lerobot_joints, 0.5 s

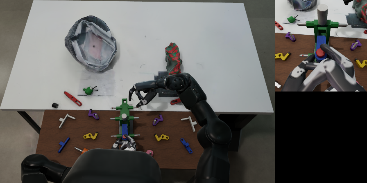R joints -75 -26 56 45 24 -14 55, 485 -8 186, -74 62 -26, 65 76 0, 33, tips -75 87 152, -81 139 161, -83 101 130, -110 121 131, -96 103 84. L joints -41 29 -86 -38 138 -6 -55, 354 21 127, 82 9 -57, 12 -99 1, 22, tips 65 98 154, 69 143 159, 74 111 130, 101 133 132, 88 112 84. Camera 28 -40 1102, 49 2 -87, 5 -100 1
{"right_j1.pos": -75.0, "right_j2.pos": -25.7, "right_j3.pos": 56.0, "right_j4.pos": 45.1, "right_j5.pos": 23.7, "right_j6.pos": -14.0, "right_j7.pos": 55.3, "right_grip.pos": 39, "right_thumb_x.pos": -74.6, "right_thumb_y.pos": 87.0, "right_thumb_z.pos": 152.0, "right_index_x.pos": -80.8, "right_index_y.pos": 139.1, "right_index_z.pos": 161.3, "right_middle_x.pos": -82.8, "right_middle_y.pos": 101.5, "right_middle_z.pos": 129.6, "right_ring_x.pos": -110.3, "right_ring_y.pos": 120.8, "right_ring_z.pos": 130.8, "right_little_x.pos": -96.5, "right_little_y.pos": 103.3, "right_little_z.pos": 84.4, "left_j1.pos": -40.8, "left_j2.pos": 28.9, "left_j3.pos": -86.0, "left_j4.pos": -38.4, "left_j5.pos": 137.8, "left_j6.pos": -6.1, "left_j7.pos": -55.4, "left_grip.pos": 26, "left_thumb_x.pos": 65.1, "left_thumb_y.pos": 97.8, "left_thumb_z.pos": 154.1, "left_index_x.pos": 68.9, "left_index_y.pos": 143.3, "left_index_z.pos": 158.9, "left_middle_x.pos": 73.8, "left_middle_y.pos": 110.9, "left_middle_z.pos": 130.0, "left_ring_x.pos": 101.2, "left_ring_y.pos": 132.7, "left_ring_z.pos": 132.2, "left_little_x.pos": 88.4, "left_little_y.pos": 111.7, "left_little_z.pos": 83.6}

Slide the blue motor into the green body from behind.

{"right_j1.pos": -75.0, "right_j2.pos": -25.7, "right_j3.pos": 56.0, "right_j4.pos": 45.1, "right_j5.pos": 23.7, "right_j6.pos": -14.0, "right_j7.pos": 55.3, "right_grip.pos": 47, "right_thumb_x.pos": -74.6, "right_thumb_y.pos": 87.7, "right_thumb_z.pos": 151.8, "right_index_x.pos": -80.8, "right_index_y.pos": 139.1, "right_index_z.pos": 161.3, "right_middle_x.pos": -82.8, "right_middle_y.pos": 101.5, "right_middle_z.pos": 129.6, "right_ring_x.pos": -110.3, "right_ring_y.pos": 120.8, "right_ring_z.pos": 130.8, "right_little_x.pos": -96.5, "right_little_y.pos": 103.3, "right_little_z.pos": 84.4, "left_j1.pos": -41.1, "left_j2.pos": 29.5, "left_j3.pos": -84.4, "left_j4.pos": -37.6, "left_j5.pos": 136.4, "left_j6.pos": -6.3, "left_j7.pos": -53.4, "left_grip.pos": 0, "left_thumb_x.pos": 65.1, "left_thumb_y.pos": 97.8, "left_thumb_z.pos": 154.2, "left_index_x.pos": 68.9, "left_index_y.pos": 143.1, "left_index_z.pos": 158.9, "left_middle_x.pos": 73.7, "left_middle_y.pos": 110.9, "left_middle_z.pos": 130.0, "left_ring_x.pos": 101.2, "left_ring_y.pos": 132.7, "left_ring_z.pos": 132.2, "left_little_x.pos": 88.4, "left_little_y.pos": 111.7, "left_little_z.pos": 83.6}
